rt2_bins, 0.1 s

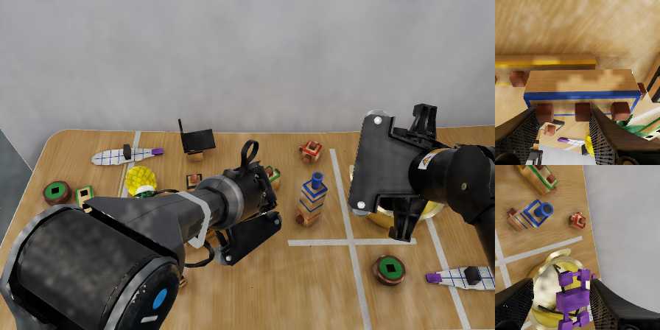R 271 -152 224, 63 8 -77, 77 -19 61, 50. L 299 113 72, 37 34 -86, -64 77 2, 45. Camera -51 43 661, 60 0 -80, 0 -100 0

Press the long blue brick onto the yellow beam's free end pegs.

0 128 128 128 128 128 128 125 128 128 128 128 128 128 173
